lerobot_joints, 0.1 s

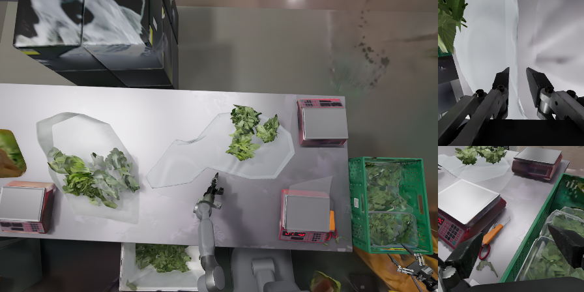R joints -151 36 141 90 56 -29 -77, 300 -575 306, 73 39 -56, 48 -88 3, 88. L joints 132 58 -49 -59 -35 -25 -1, 771 335 33, 69 -33 -64, -58 28 -77, 23. Camera 780 316 1458, 13 -1 -99, -9 -100 0
{"right_j1.pos": -151.5, "right_j2.pos": 36.5, "right_j3.pos": 140.6, "right_j4.pos": 90.3, "right_j5.pos": 55.7, "right_j6.pos": -29.3, "right_j7.pos": -77.2, "right_grip.pos": 100, "left_j1.pos": 131.6, "left_j2.pos": 57.8, "left_j3.pos": -49.3, "left_j4.pos": -58.7, "left_j5.pos": -34.6, "left_j6.pos": -25.3, "left_j7.pos": -1.1, "left_grip.pos": 27}

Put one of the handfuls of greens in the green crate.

{"right_j1.pos": -151.5, "right_j2.pos": 36.5, "right_j3.pos": 140.6, "right_j4.pos": 90.3, "right_j5.pos": 55.7, "right_j6.pos": -29.3, "right_j7.pos": -77.2, "right_grip.pos": 100, "left_j1.pos": 132.7, "left_j2.pos": 57.8, "left_j3.pos": -49.2, "left_j4.pos": -57.0, "left_j5.pos": -34.5, "left_j6.pos": -26.2, "left_j7.pos": -1.2, "left_grip.pos": 27}
